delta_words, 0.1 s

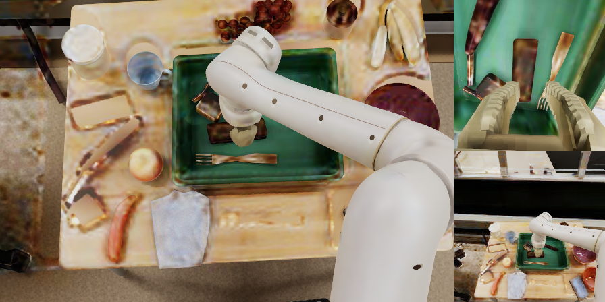R 28 1246 417, 0 100 0, 22 0 -97, 41. Camera 1323, 0 96 28, 100 0 0

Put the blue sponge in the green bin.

R right 19 up 19 near 13 tipaway 0 close 31
